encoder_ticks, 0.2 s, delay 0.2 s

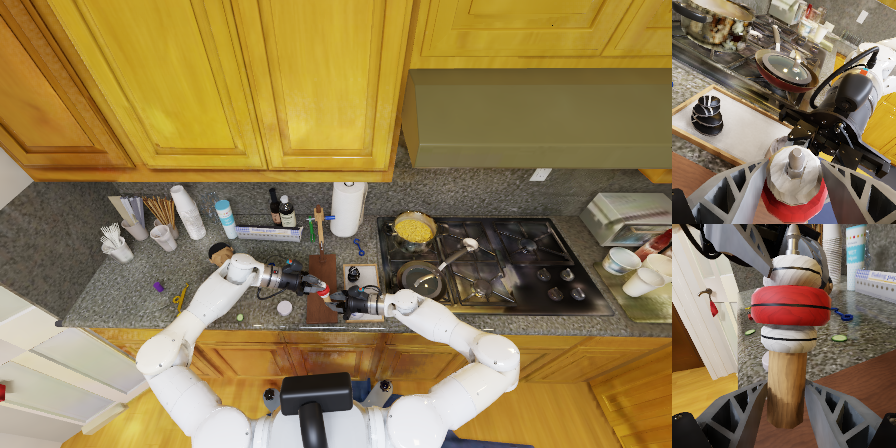R joints 0 -25 -25 -103 83 -7 34, 443 -30 106, 28 92 -27, 92 -34 -21, 23. L joints 4 -39 -2 -83 -80 33 -55, 467 -5 170, -3 -91 -42, -91 -15 39, 35. Camera -87 -37 1111, 67 -4 -74, -6 -100 -1
2051,1767,1763,877,2997,1963,2439,23,2098,1600,2024,1109,1139,2420,1424,35

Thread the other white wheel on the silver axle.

2051,1767,1763,876,2997,1961,2441,0,2097,1605,2025,1101,1138,2423,1423,0
